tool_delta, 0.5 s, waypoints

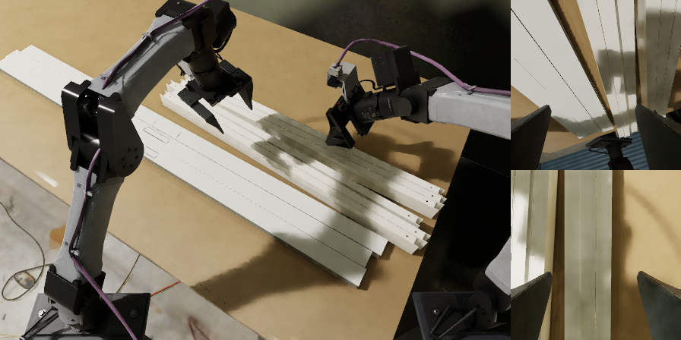R 194 641 559, -61 68 40, 54 -2 84, 84. L -48 594 555, 20 97 10, 74 -22 64, 83. Camera 747, 0 82 57, 100 0 0

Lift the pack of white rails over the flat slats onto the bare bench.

R542494574501502502499 L437543587505491474499
